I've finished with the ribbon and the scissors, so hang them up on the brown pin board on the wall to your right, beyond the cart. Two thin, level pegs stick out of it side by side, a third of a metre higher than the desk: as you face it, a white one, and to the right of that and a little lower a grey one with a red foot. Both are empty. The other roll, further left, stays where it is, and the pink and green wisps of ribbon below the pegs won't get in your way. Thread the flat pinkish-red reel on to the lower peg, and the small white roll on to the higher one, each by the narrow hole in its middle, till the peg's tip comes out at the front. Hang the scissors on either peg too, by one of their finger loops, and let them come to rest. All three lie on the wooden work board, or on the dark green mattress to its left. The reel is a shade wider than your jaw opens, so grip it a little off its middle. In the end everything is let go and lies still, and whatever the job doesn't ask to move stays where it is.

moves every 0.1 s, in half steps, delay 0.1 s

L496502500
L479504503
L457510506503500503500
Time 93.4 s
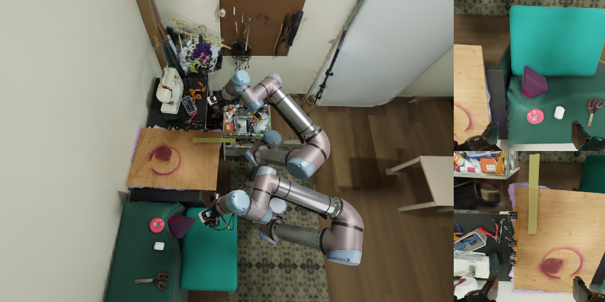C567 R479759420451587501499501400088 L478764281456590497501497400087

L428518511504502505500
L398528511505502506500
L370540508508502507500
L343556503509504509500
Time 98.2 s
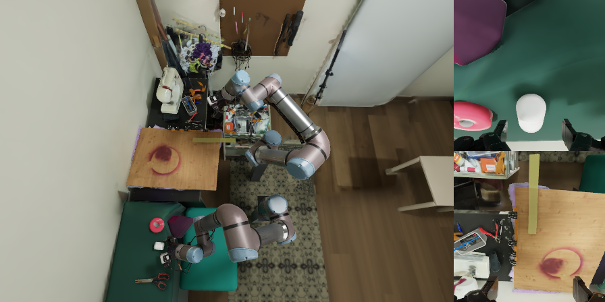C567 R479759420451587501499501400088 L402853237424564508490500401068

L477538504500498500495
L476538504500498500495
L473540503500498500495
L471542504
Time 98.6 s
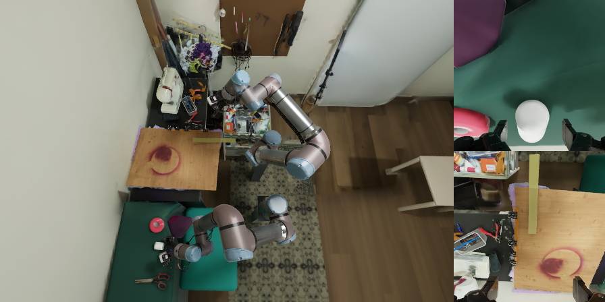C567 R479759420451587501499501400088 L399857238424564508490500400064

L471542504
L479532503500500500460
L486524502500500500460
L492516501500500500460
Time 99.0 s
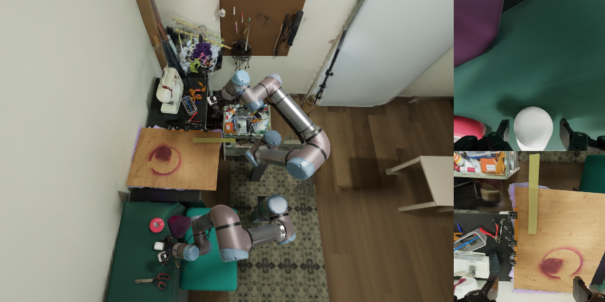C567 R479759420451587501499501400088 L396861238424564507491500400063

L496510502
L498508501500500500460
L500506500500500500460
L500506500500500500460
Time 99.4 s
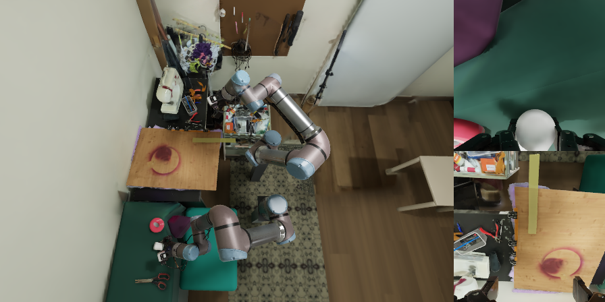C567 R479759420451587501499501400088 L395862238423564507491500400042

L503506501499500498460
L503506501
L503504501
L503504501
L503504501
L506472508503500497490
L509438516506500493490
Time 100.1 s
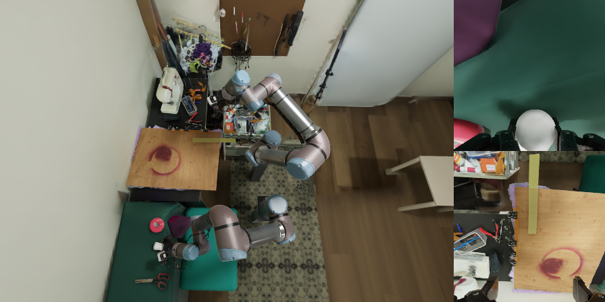C567 R479759420451587501499501400088 L395862238424564507491500400042

L525408550517500484490
L535382583526500475490
L548376612535500466490
L541404596529500472490
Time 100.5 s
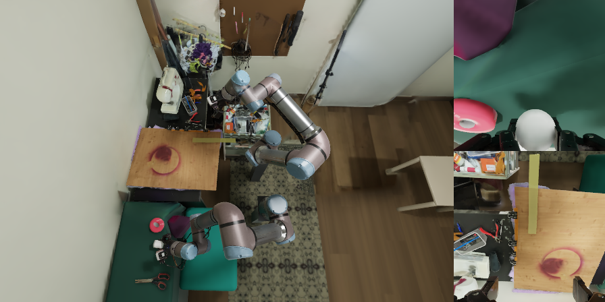C567 R479759420451587501499501400088 L398851245429569512491508401042

L549404608534502467490
L552402615535502466490
L558392629540502462490
L547412604533502470490
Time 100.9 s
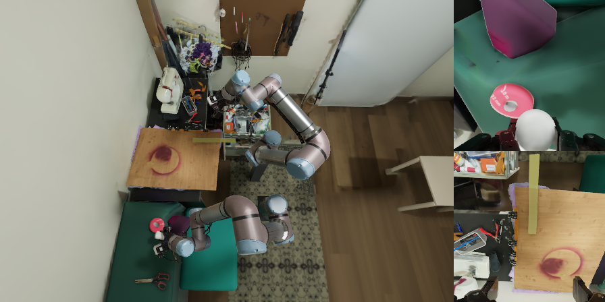C567 R479759420451587501499501400088 L403840258439576523493523403042

L549408609534500467490
L549404614535500466490
L539422590527500472490
L530442566520500480490
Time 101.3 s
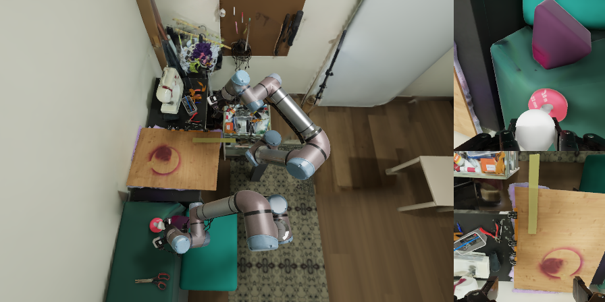C567 R479759420451587501499501400088 L409830271450580534497538407042

L517462538512500488490
L511478519506500495490
L504486509
L502490505
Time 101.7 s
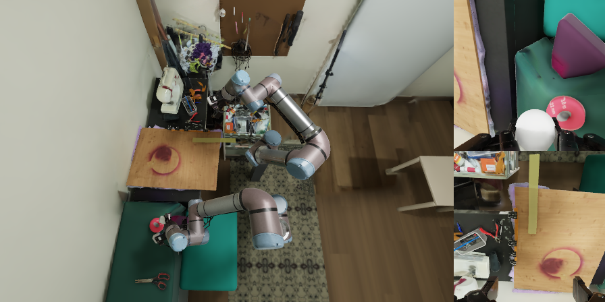C567 R479759420451587501499501400088 L411826276454580538499542409042

L501492502
L500496500
hold
hold
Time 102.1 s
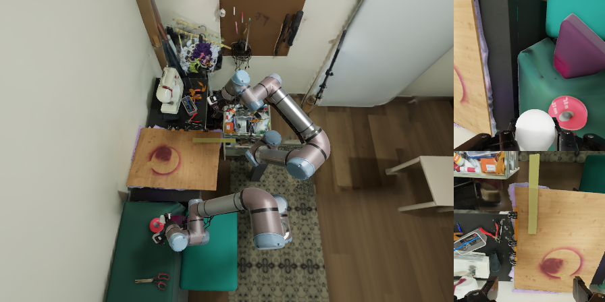C567 R479759420451587501499501400088 L411825276454580539499543410042

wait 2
L500504509501500497490
L499512536507500490490
L499524580513498481490
L502538635520498467490
L509550689527496453490
L520560739529494438490
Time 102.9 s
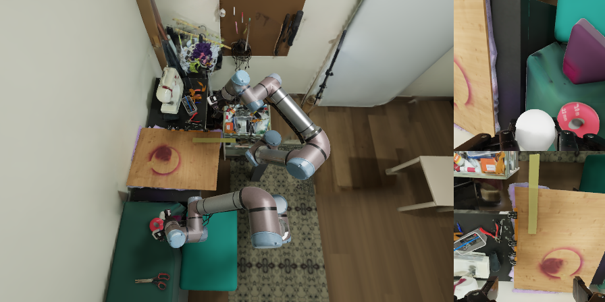C567 R479759420451587501499501400088 L411828287460581543503548412042

L522550699523494448490
L539554726523494439490
L558558750519492430490
L553548704513494441490
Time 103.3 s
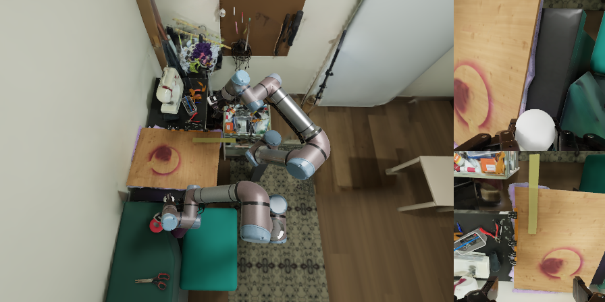C567 R479759420451587501499501400088 L414834314479583551518555418042

L575552734510490430490
L598554752504488421490
L585544703502490436490
L609546723496490427490
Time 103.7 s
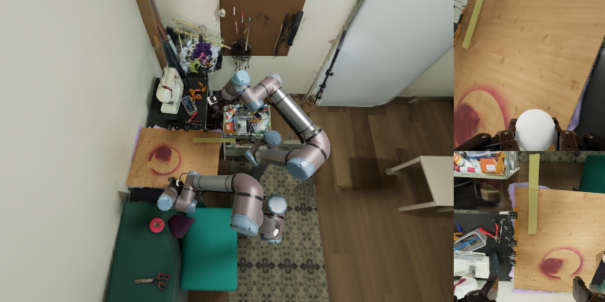C567 R479759420451587501499501400088 L423840342502584554536550421042

L632546728490488424490
L608536681490492439490
L629536688484490435490
L637534682477490436490
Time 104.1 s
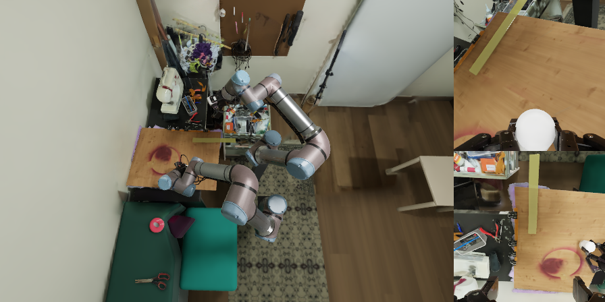C567 R479759420451587501499501400088 L436844366523582552551536422042

L650534680472490434490
L648530668469490437490
L633526639472492447490
L603518603477494460490
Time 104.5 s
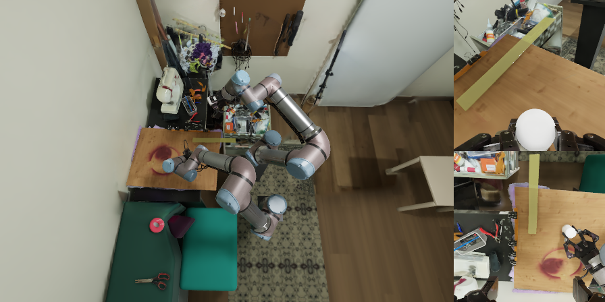C567 R479759420451587501499501400088 L453848387542579545561512422042

L569512565484496474490
L543508538491498484490
L523506518494498492490
L513504509
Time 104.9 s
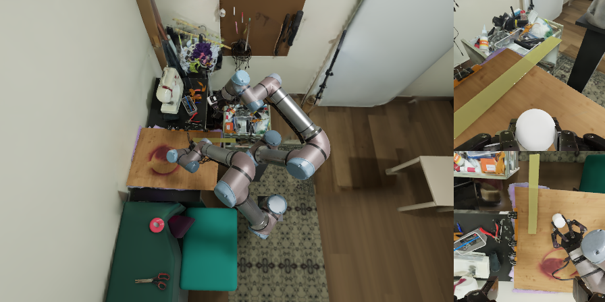C567 R479759420451587501499501400088 L461849395549577541563501422042

L506504504
L505504502
L503504501
hold
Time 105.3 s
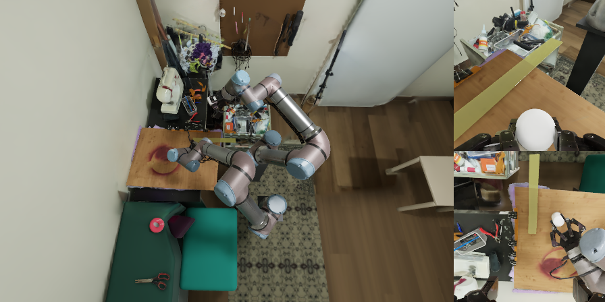C567 R479759420451587501499501400088 L461849396550577541563500423042

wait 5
L499500498
L499502498
L500504500
L500506500
L500506500
L502508499
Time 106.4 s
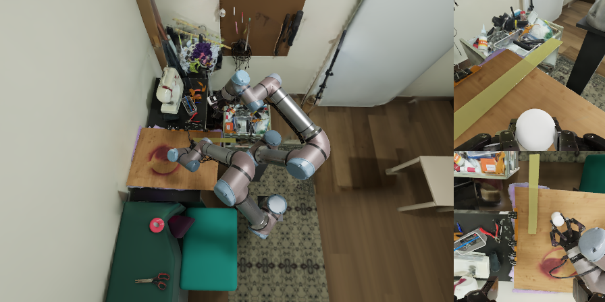C567 R479759420451587501499501400088 L461850396550577541563500422042

L502508499
L502508499
L502510499
L502510499
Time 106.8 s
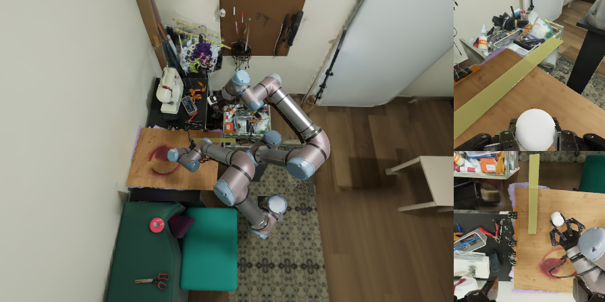C567 R479759420451587501499501400088 L461850396550577541563500422042

L500500500
hold
L500498500
L500496500
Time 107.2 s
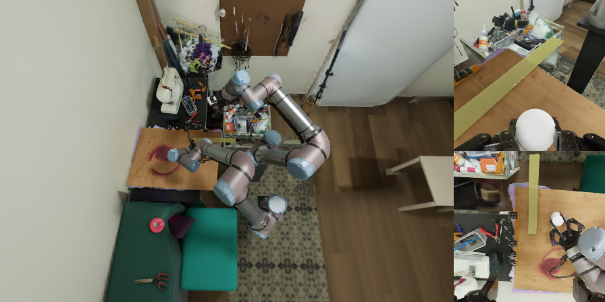C567 R479759420451587501499501400088 L461850396550577541563500422042

hold
hold
hold
hold
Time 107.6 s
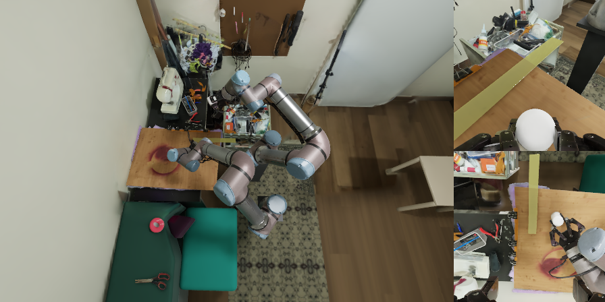C567 R479759420451587501499501400088 L461850396550577541563500422042

L500498500500500500522
L500498500501500502522
L500498500501500502522
L500498500501500502522
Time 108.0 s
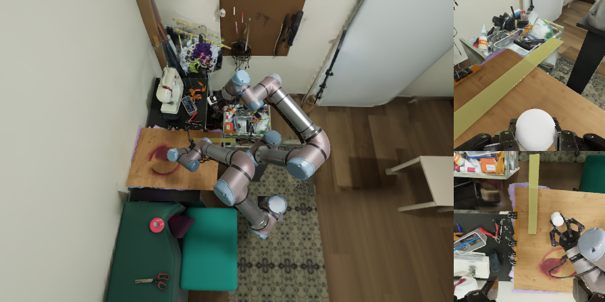C567 R479759420451587501499501400088 L461850396550577541563500422047

L502500499500500500516
hold
hold
hold
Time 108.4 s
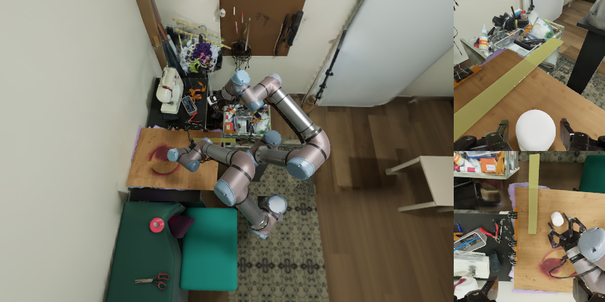C567 R479759420451587501499501400088 L461850396550577541563500423064

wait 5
L498470501
L498438501
L492400488502502505500
L487368475504504514500
L476366443505508526514
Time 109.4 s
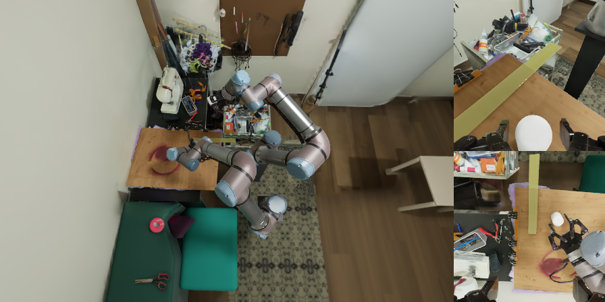C567 R479759420451587501499501400088 L461843395550577540563500422064

L468370414507512539514
L460378393506516548524
L456388379506518552523
L466418406506514541511
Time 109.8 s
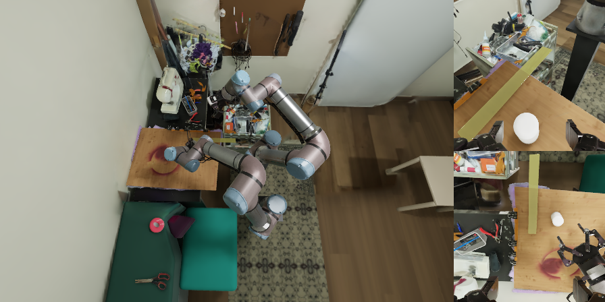C567 R479759420451587501499501400088 L457827385539583540558512419078

L477444434504510529509
L487468462503504516500
L493484479501502508500
L495490489
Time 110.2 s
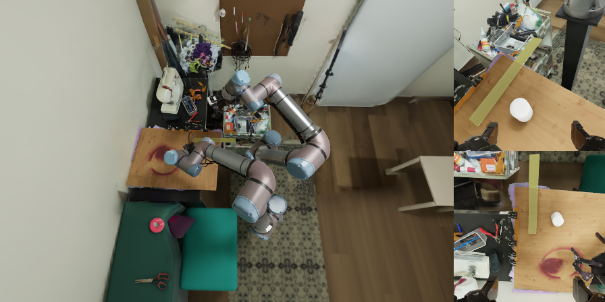C567 R479759420451587501499501400088 L455821378531586540553520417087

L498494495
L498496496
hold
hold
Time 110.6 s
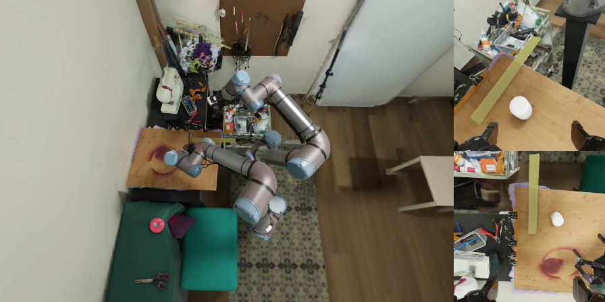C567 R479759420451587501499501400088 L454820377530586540552520417087

hold
L492504497
L468506482500502504500
L428512458499504512500
L382520424497506519500
L337528383496508526500
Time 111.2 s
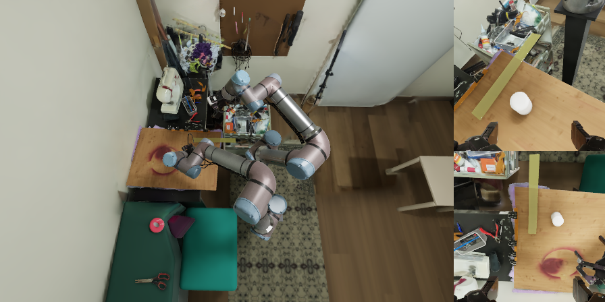C567 R479759420451587501499501400088 L449821374528587540551522417087

L296536335494512531500
L334532360495510524500
L314538321493512527500
L299548275489514529500
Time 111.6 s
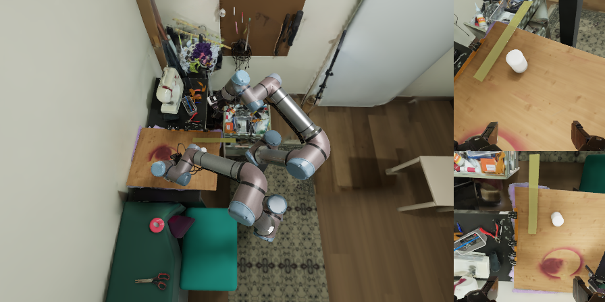C567 R479759420451587501499501400088 L428824357519591538545526414087

L337540310491512524500
L322550258486514526500
L372538314489512520500
L358548253486514522500
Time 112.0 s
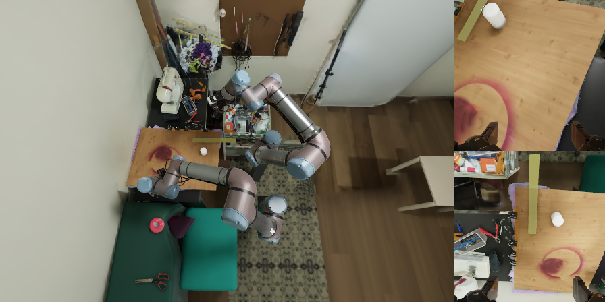C567 R479759420451587501499501400088 L406829331511594533537527411087

L396538308488512517500
L381552238484514518500
L414542295486512513500
L408554223482516515500
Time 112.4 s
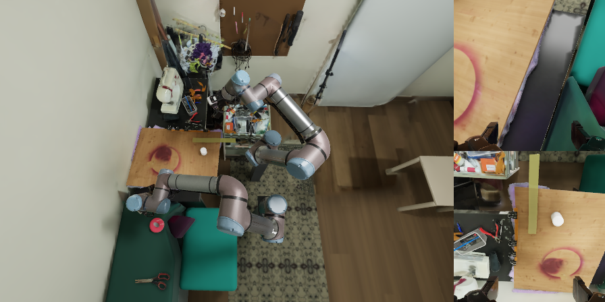C567 R479759420451587501499501400088 L392834304505596527530524408087

L433542284485512511500
L433554216482516513500
L455544279486512508500
L461556215482516508500
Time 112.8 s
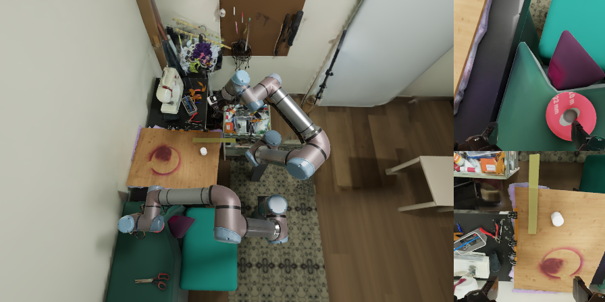C567 R479759420451587501499501400088 L384839275501598520523519405087

L475544281485512505500
L486556226480514505500
L495544289486510502500
L508552242484514503500
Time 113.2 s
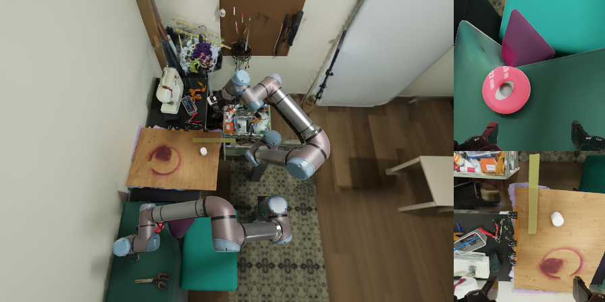C567 R479759420451587501499501400088 L380845245499599513518513402087

L525558215481516502500
L524548267485512500500
L539550256484514498500
L547548273486512498500
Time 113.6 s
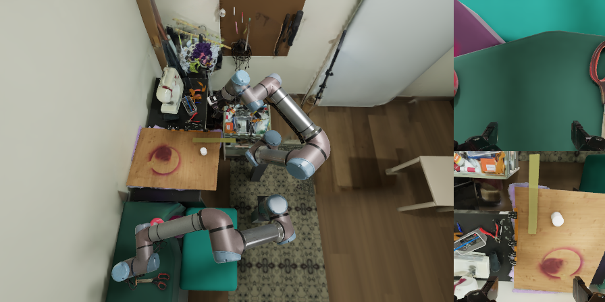C567 R479759420451587501499501400088 L383850215498600506512506401087

L551546293488512497500
L545538333489508496500
L533528389492506497500
L521518434
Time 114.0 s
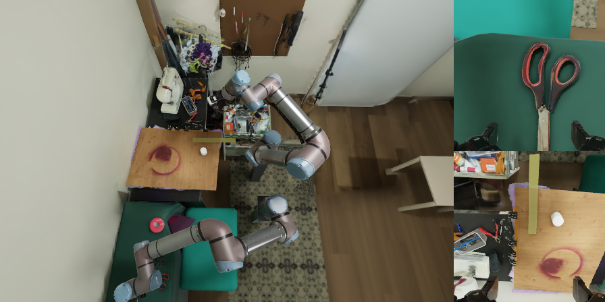C567 R479759420451587501499501400088 L388855191500600501508501400087

L511512466
L504508485
L501506493
L501506497
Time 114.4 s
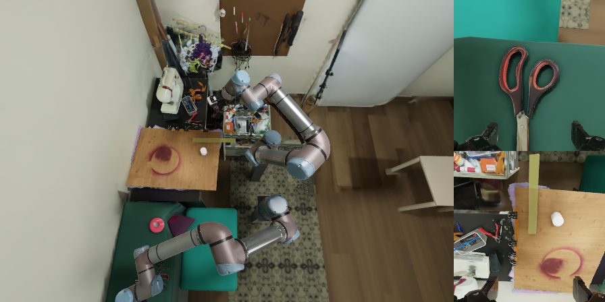C567 R479759420451587501499501400088 L389855187500600500507500400087

L500506500
L500504500
hold
hold
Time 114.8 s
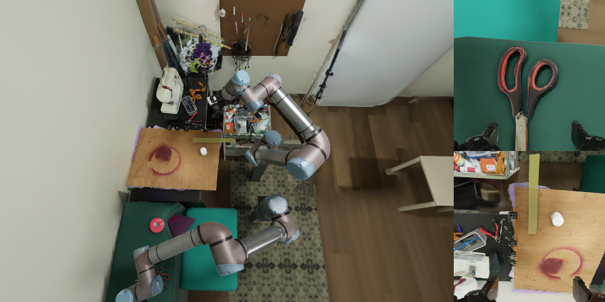C567 R479759420451587501499501400088 L389856187500600500507500400087

hold
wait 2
L506506508500504500472
L512514517500510500472
L517522523500514500472
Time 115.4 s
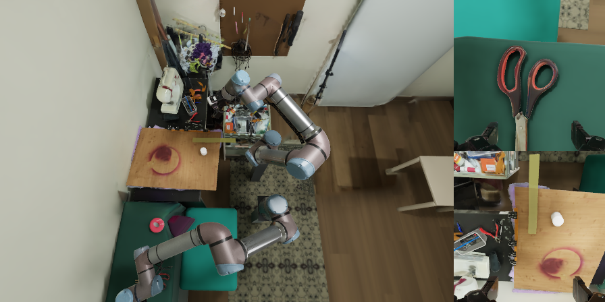C567 R479759420451587501499501400088 L390857187501600500506500400087

L518518525501516502490
L514524522501514502483
L512532517501510502500
L508536512500508500500
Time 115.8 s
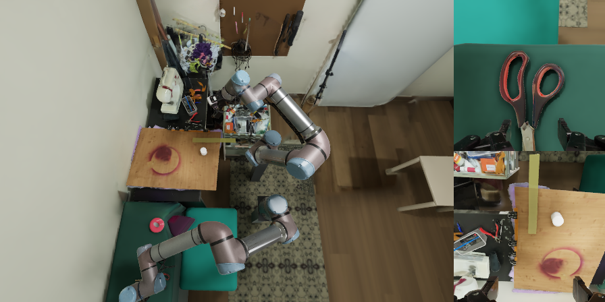C567 R479759420451587501499501400088 L392861190501600500500500400059

L504532509
L502522505
L502516504
L501512502500500500460
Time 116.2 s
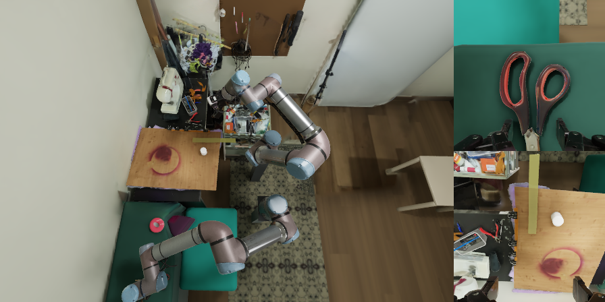C567 R479759420451587501499501400088 L392864191500600500498500400056

L501508502500500500460
L501504502500500500460
hold
L500500500500500500460
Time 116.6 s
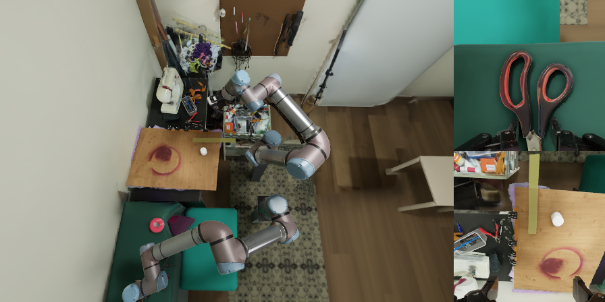C567 R479759420451587501499501400088 L392865191500600500498500400036

L501500502500500500464
L501500502500500500464
L501500502500500500464
hold
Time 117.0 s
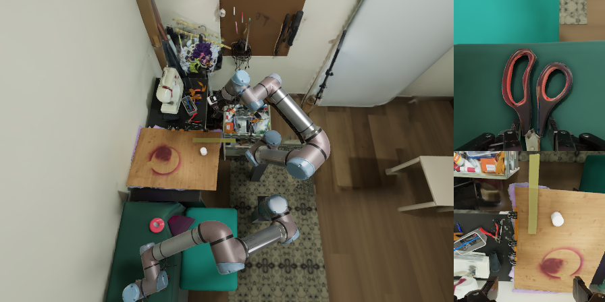C567 R479759420451587501499501400088 L392865191500600500498500400036

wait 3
L502466510502502499490
L504432518502506499490
L513402553502522499490
L516374585501536502490
L524366616501548502490
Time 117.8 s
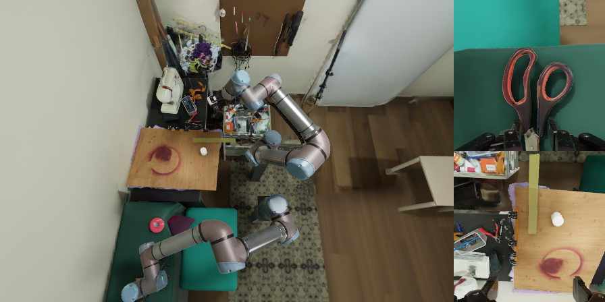C567 R479759420451587501499501400088 L393858195501600500493500400033

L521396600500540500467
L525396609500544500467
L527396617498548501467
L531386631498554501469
